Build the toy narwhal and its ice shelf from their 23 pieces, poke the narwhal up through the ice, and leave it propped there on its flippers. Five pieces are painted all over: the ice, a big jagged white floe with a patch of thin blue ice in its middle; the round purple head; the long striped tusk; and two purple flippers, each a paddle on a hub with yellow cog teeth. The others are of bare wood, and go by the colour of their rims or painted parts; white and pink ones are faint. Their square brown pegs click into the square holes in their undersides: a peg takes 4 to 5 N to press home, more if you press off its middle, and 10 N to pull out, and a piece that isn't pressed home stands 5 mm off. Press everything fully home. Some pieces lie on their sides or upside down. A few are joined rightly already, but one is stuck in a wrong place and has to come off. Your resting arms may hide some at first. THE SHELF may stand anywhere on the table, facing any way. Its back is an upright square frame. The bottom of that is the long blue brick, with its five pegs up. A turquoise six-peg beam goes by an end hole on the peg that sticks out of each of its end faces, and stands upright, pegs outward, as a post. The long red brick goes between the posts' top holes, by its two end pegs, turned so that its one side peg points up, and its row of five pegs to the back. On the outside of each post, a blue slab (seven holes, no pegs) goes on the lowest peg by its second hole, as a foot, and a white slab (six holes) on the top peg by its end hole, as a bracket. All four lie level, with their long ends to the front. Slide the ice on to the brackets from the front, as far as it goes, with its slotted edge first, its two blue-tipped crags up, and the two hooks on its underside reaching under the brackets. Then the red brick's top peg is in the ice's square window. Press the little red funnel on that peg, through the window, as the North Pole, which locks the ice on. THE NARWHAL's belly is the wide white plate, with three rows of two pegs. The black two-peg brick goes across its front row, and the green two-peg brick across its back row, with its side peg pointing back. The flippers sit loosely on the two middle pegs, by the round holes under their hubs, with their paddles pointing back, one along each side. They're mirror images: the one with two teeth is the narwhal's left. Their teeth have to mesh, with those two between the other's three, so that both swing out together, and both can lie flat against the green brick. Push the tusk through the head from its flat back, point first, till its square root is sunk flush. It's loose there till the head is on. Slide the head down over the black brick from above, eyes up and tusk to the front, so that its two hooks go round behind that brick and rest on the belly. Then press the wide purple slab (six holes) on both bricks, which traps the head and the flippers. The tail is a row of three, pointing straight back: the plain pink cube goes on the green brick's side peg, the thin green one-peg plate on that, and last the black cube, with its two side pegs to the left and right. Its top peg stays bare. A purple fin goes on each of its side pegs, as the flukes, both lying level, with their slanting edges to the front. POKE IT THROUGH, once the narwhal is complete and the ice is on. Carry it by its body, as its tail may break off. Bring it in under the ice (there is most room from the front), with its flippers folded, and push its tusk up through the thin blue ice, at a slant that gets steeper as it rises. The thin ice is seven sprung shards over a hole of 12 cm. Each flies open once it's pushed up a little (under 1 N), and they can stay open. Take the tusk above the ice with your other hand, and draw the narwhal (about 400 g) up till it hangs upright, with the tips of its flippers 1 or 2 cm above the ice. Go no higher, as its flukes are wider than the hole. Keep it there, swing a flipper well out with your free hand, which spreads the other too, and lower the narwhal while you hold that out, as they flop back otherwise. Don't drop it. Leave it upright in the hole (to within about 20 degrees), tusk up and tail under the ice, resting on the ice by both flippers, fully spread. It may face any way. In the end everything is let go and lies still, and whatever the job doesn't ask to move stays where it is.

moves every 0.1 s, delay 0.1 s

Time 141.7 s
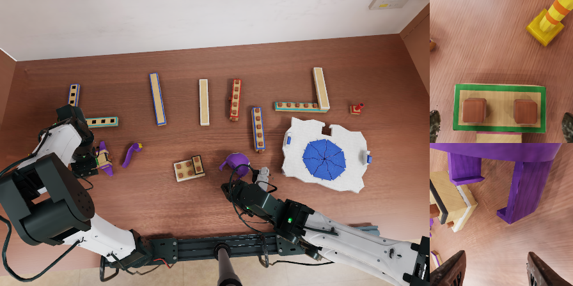C571 R511686277441571539559570461046 L388690296455587479457499590087

L490512491497501500500
L491510492496502500500
L492508493497501500500
L496505496497502500500
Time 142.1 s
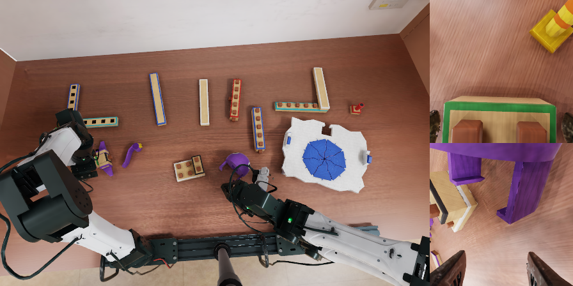C571 R511686277441571539559570461046 L386694295455587479458500591087

L499502498497502500500
L499500500498502501500
L500500500
L500500500498502501500
